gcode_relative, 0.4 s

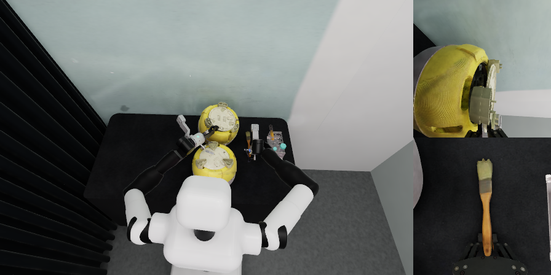R 573 -247 15, 41 1 -91, 1 -100 0, 18. L 590 -35 228, 71 -59 -39, 15 -41 90, 9. Camera -179 -13 1346, 53 2 -85, 4 -100 0

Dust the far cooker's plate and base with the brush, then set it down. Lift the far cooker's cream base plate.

T1 G91 G1 X-0.2 Y-0.1 Z31.7 A-0.2 B0.0 C0.0 S0.0
T2 G91 G1 X-0.9 Y-4.5 Z15.5 A-11.7 B-11.2 C-2.3 S0.0
